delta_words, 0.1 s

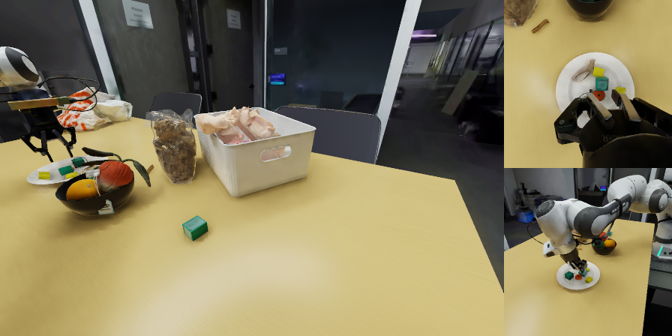R -662 281 651, 30 91 -27, -66 -1 -75, 50. Camera 341, -1 46 89, 100 2 0

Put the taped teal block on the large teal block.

R right 7 up 5 near 16 tipaway 3 ccw 1 tipleft 1 open 1
